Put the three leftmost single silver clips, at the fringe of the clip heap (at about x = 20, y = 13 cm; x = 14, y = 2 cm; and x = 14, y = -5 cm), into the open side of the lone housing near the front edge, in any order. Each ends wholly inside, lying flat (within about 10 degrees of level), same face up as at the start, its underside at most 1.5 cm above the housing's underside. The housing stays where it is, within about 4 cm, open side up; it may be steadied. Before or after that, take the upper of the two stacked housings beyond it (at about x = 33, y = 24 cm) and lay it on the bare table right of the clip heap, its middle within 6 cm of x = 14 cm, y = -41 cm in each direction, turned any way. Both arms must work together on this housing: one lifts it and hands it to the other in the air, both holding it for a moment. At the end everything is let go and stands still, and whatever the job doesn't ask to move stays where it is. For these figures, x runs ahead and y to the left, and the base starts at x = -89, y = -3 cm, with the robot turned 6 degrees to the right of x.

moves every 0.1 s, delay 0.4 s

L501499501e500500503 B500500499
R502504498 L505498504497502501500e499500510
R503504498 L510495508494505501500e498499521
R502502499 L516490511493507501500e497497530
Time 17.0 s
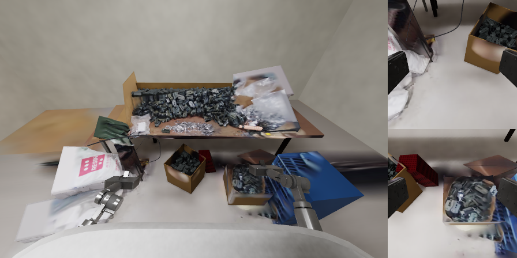C539 R612701393501566575600500499094e615660256 L398712378500567574600503498094e390663242 E500539

R501501499 L522486512491510501500e496495536
L528482511490514501500e496493542
L531476509490516501500e496490546
L534472504489519502500e495487547
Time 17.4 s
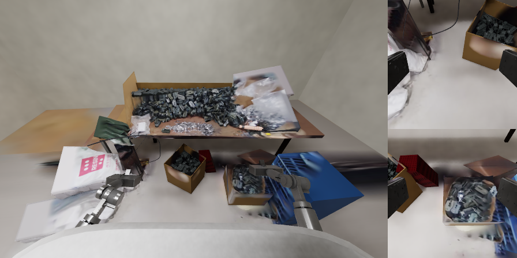C539 R612701393501567575600500499094e615660256 L401711380503571570600503493094e390662247 E500539

L534468499489522503500e495484548
L531466494490523503500e496483545
L527466489492523504500e496482540
L522468487493521504500e496483535
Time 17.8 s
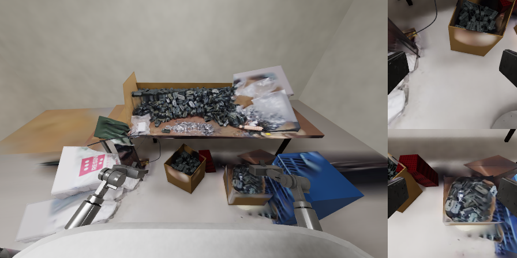C539 R612701393501567574600500499094e615660256 L415701384517582554595502468094e389658266 E500539

L515473487494518504500e497484529
L510479490496515503500e497488521
L505488493498509502500e498493512
L501496497499503501500e499497504
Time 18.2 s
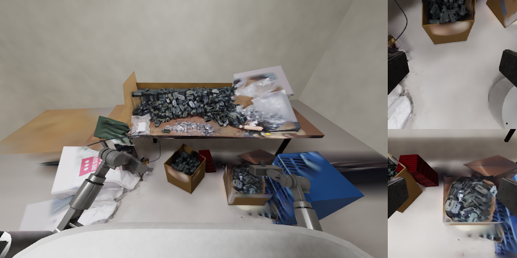C539 R612701393501567574600500499094e615660256 L426689381527589538582500442094e387652281 E500539

hold
hold
hold
hold
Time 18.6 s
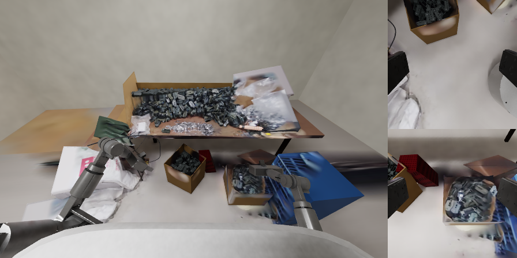C539 R612701393501567574600500499094e615660256 L430681377530591529570500429094e387648290 E500539

hold
R498502501499499500500e499500502
R489505503497496499500e495499508
R478508507495493498500e489498516
R466511510494489498500e484496523
R453511512492485497500e479494530
R442510512491481497500e475491536
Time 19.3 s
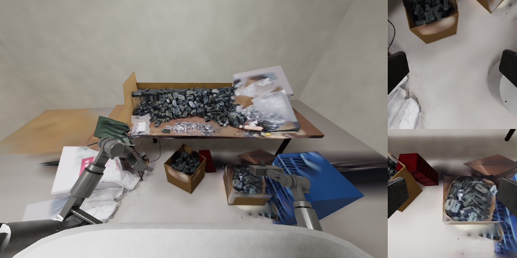C539 R612702393501568573600498500094e614660258 L430681377530591529570500429094e386647290 E500539

R432505512491477498500e472487540
R424501508491473498500e470483542
R417494505492470498500e468479543
R414488500494468498500e467476542
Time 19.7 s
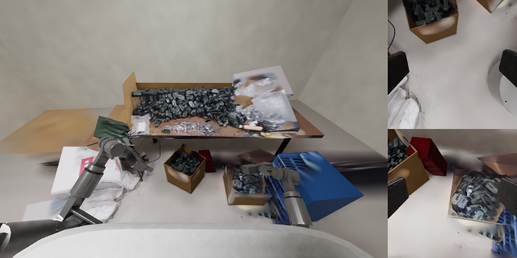C539 R594708397490577563597494523094e606657270 L430681377530591529570500429094e386647290 E500539

R413481494495466498500e467473540
R416477489496466499500e468470538
R422473485497466500500e470469534
R430471480498467500500e472469530
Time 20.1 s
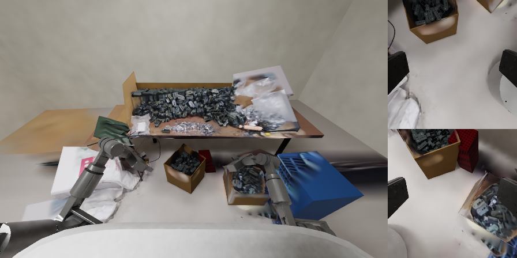C539 R560707399469585544578496563094e594649286 L430681377530591529570500429094e386647290 E500539

R439471478499470500500e474471525
R450474478499474500500e478474520
R462478481500478501500e482478515
R473483485500484501500e487484510
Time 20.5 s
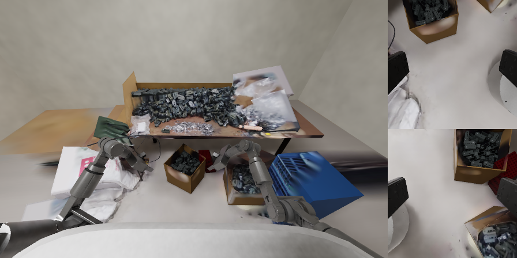C539 R531699393456587522543498590094e583639299 L430681377530591529570500429094e386647290 E500539

R484490491500491500500e492491506
R494496497500497500500e497496502
hold
hold
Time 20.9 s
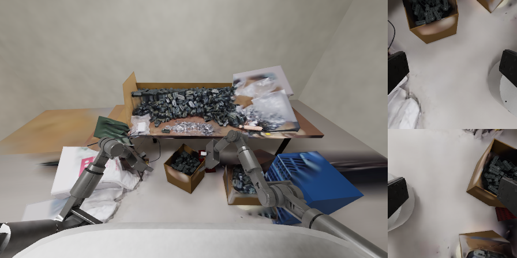C539 R511689384451587503505499600094e574629307 L430681377530591529570500429094e386647290 E500539

hold
hold
B505500499
B510500498
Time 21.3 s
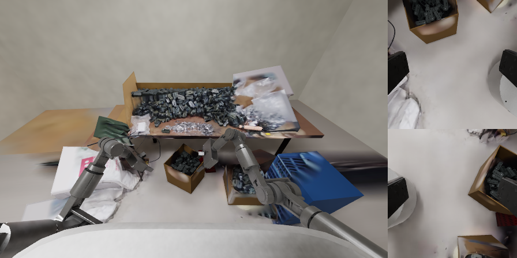C539 R510688383451587502502499600094e573627309 L430681377530591529570500429094e386647291 E500539

B515500498
B518500499
B519499499
B519499498
B519499498
B519499498
B519499498
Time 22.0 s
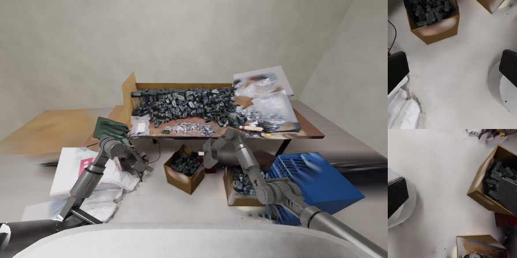C539 R508684384451587502502499600094e572623309 L428678377529591529570500429094e385644290 E500539

B519499498
B519499498
B519499498
B519499498
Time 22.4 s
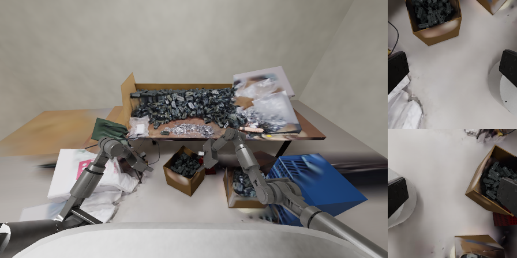C539 R508684385451587502503499600094e570623310 L428678380530591528570500428094e384644293 E500539

B519499498
B519499498
B519499498
B519499498
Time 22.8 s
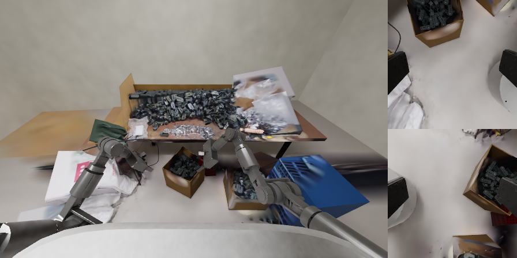C539 R507684382451587501502499600094e571623308 L427677375529591529571500429094e385643288 E500539

B519499498
B519499498
B519499498
B519498498
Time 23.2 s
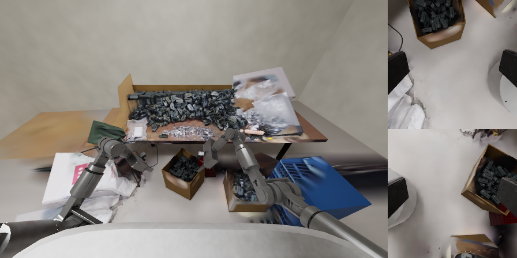C540 R507687383451587502502499600094e571626308 L428681376529591529570500429094e385647289 E500539

B519498498
B519498498
B519499498
B519499498
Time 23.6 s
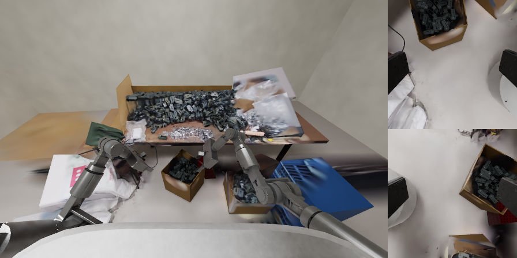C540 R509687382451587502503499600094e572626307 L429681376530591528570500428094e386647289 E500539

B519499498
B519499498
B519499499
B519499498
